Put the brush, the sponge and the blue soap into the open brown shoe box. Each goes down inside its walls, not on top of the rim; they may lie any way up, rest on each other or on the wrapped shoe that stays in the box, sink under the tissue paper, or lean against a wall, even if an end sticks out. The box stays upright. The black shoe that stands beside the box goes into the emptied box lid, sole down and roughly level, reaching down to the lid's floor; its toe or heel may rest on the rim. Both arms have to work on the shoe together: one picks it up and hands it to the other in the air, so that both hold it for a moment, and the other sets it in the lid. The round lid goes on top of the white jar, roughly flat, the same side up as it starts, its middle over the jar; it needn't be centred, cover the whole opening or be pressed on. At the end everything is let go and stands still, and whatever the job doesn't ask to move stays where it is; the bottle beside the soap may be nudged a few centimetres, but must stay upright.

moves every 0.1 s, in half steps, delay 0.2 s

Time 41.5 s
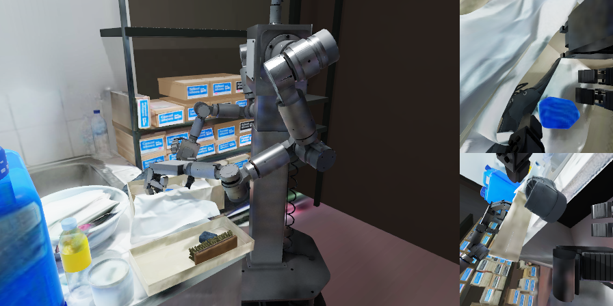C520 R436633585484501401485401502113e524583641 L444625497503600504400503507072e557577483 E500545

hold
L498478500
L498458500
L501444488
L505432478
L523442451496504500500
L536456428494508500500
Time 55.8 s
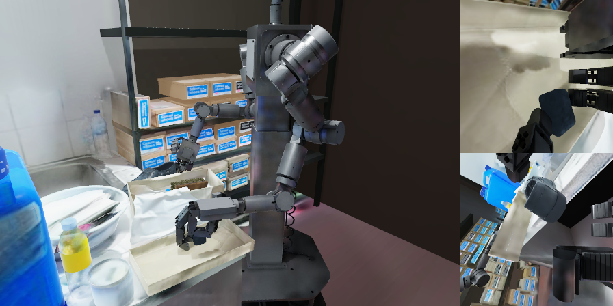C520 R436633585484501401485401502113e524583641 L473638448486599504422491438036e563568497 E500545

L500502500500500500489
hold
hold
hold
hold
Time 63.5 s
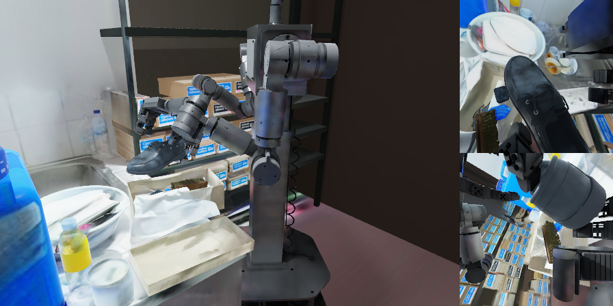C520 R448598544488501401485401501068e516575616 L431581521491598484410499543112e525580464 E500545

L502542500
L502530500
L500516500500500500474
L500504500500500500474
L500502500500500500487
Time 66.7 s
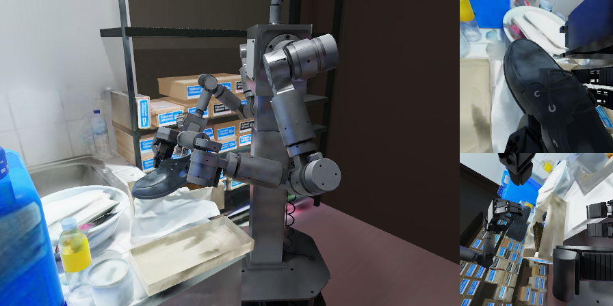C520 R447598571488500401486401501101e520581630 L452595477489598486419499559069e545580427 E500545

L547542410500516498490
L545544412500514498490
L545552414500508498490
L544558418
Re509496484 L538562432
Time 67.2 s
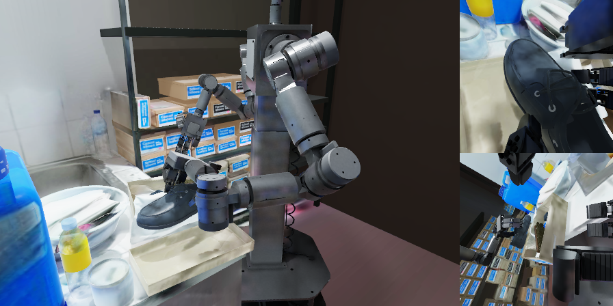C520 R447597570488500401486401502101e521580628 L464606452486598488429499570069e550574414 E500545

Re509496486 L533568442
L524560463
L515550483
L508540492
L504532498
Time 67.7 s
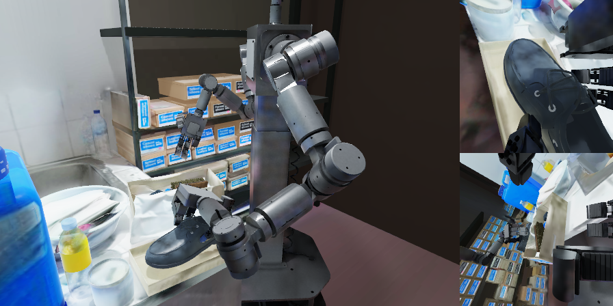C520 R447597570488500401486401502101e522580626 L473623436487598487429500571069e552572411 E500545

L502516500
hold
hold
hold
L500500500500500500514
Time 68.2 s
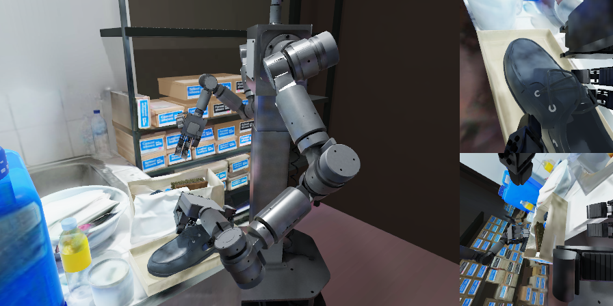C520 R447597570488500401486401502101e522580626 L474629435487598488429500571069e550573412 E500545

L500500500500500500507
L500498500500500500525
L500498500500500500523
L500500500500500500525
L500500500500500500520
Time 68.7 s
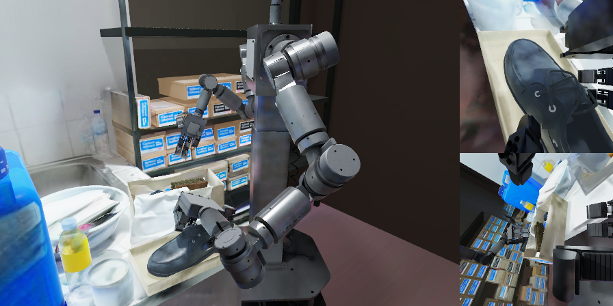C520 R447597570488500401486401502101e522580626 L473628435487598488429500571078e550573412 E500545

L500472500500500500508
L500446500
L508424500
L518412503
L524416507
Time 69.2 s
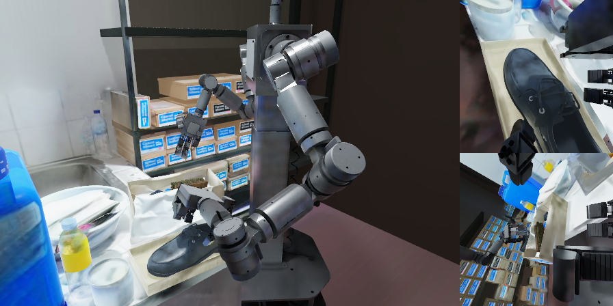C520 R447597570488500401486401502101e522580626 L473620436487598488429499571099e553572411 E500545

L530422510
L526442507
L518460505
L508480502
L502496502e498506506
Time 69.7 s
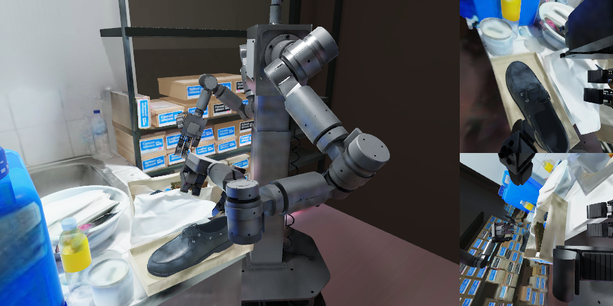C520 R447597570488500401486401502101e522580626 L480600438486598488429499571099e561569409 E500545

hold
hold
hold
hold
hold
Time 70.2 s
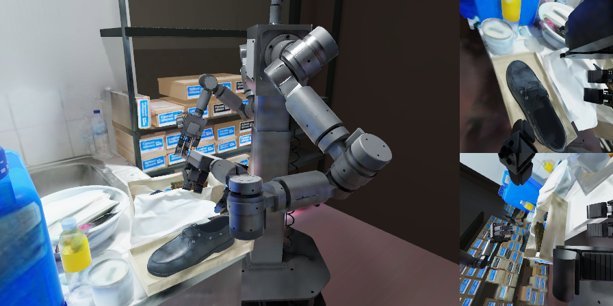C520 R447597570488500401486401502101e522580626 L481598438487598488429499571099e562570409 E500545

hold
hold
hold
hold
hold
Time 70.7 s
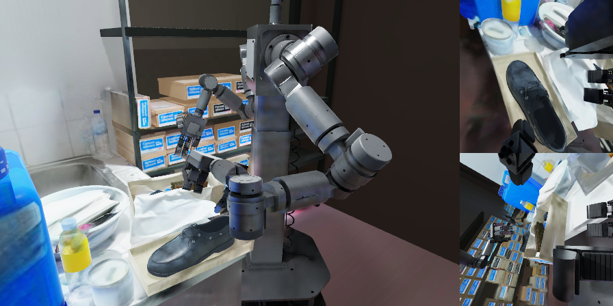C520 R447597570488500401486401502101e522580626 L481598438487598488429499571099e562570409 E500545

hold
hold
hold
hold
hold
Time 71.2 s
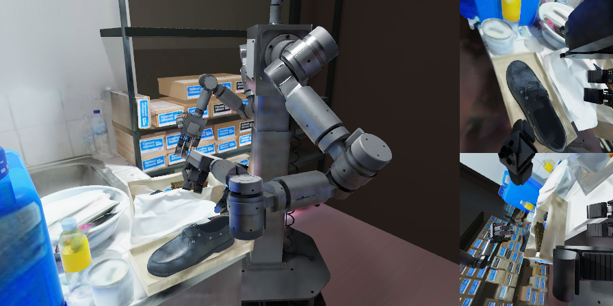C520 R447597570488500401486401502101e522580626 L481598438487598488429499571099e562570409 E500545

done
